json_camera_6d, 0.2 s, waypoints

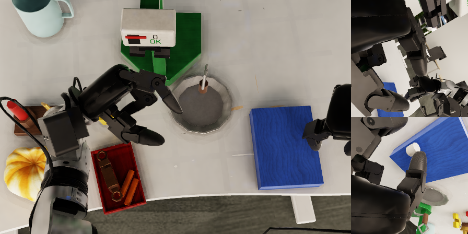R 262 49 737, 0 41 91, -99 -13 6, 38, tips 2 59 132, 0 107 127, -44 44 62. L -12 8 599, 87 49 7, -48 82 30, 39, tips 15 -57 131, 14 -102 134, -33 -36 59. Camera 777, 0 -35 -94
{"right": {"position": [0.262, 0.049, 0.737], "rotation": [-0.144, 0.903, -0.404, -0.990, -0.130, 0.062], "gripper": 0.038, "thumb": [0.002, 0.059, 0.132], "index": [0.000, 0.107, 0.127], "middle": [-0.044, 0.044, 0.062]}, "left": {"position": [-0.012, 0.008, 0.599], "rotation": [-0.087, 0.299, -0.950, -0.484, 0.821, 0.302], "gripper": 0.039, "thumb": [0.015, -0.057, 0.131], "index": [0.014, -0.102, 0.134], "middle": [-0.033, -0.036, 0.059]}}

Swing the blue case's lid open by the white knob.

{"right": {"position": [0.248, 0.029, 0.729], "rotation": [-0.594, 0.735, -0.328, -0.802, -0.571, 0.174], "gripper": 0.044, "thumb": [0.002, 0.059, 0.132], "index": [0.000, 0.106, 0.127], "middle": [-0.044, 0.044, 0.062]}, "left": {"position": [-0.012, 0.008, 0.599], "rotation": [-0.088, 0.296, -0.951, -0.483, 0.823, 0.300], "gripper": 0.044, "thumb": [0.015, -0.057, 0.131], "index": [0.014, -0.101, 0.134], "middle": [-0.033, -0.036, 0.059]}}
